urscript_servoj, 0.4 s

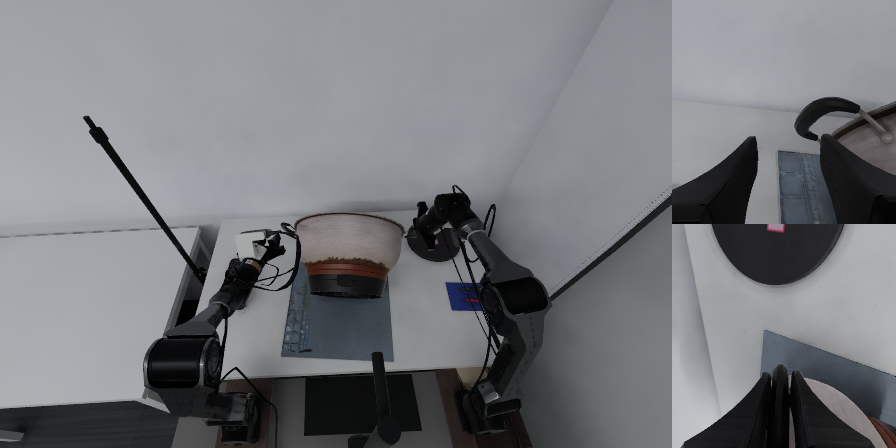R joints 9 107 -95 5 60 92, 445 -206 177, 36 14 -92, -93 -6 -37, 12. L joints -2 87 -40 27 -29 -41, 429 243 192, 93 -22 -29, -13 -95 29, 42. Camera -122 44 891, 65 0 -76, -3 -100 -2
servoj([0.1550, 1.8688, -1.6496, 0.0916, 1.0497, 1.6001]) # right
rq_move(220) # right
servoj([-0.0293, 1.5231, -0.6939, 0.4634, -0.5013, -0.7145]) # left
rq_move(133) # left

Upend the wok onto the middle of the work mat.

rq_move(255) # right
servoj([0.0683, 1.7853, -0.7224, 0.6117, -1.0177, -0.4182]) # left
rq_move(134) # left
